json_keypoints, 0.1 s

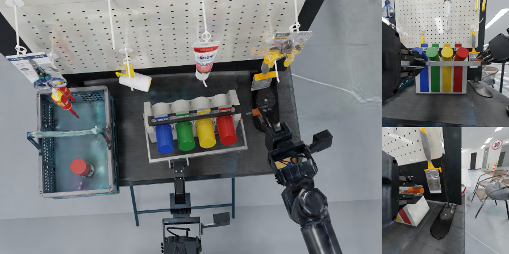R 640 -205 178, 86 30 -42, -42 -5 -90, 18. L 499 32 170, 100 2 -9, -9 0 -100, 16. Camera 280 4 1603, 22 -1 -97, -4 -100 0
{"right": {"points": [537.5, -240.2, 228.1, 648.5, -203.5, 195.0, 632.5, -205.5, 160.7]}, "left": {"points": [379.2, 29.5, 181.3, 497.0, 31.5, 152.0, 500.4, 31.5, 187.9]}}

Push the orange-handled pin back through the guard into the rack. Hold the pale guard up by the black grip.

{"right": {"points": [537.0, -239.2, 228.6, 644.2, -202.9, 187.5, 635.8, -203.9, 169.4]}, "left": {"points": [382.9, 29.1, 200.3, 501.0, 30.7, 173.7, 503.8, 30.7, 206.6]}}
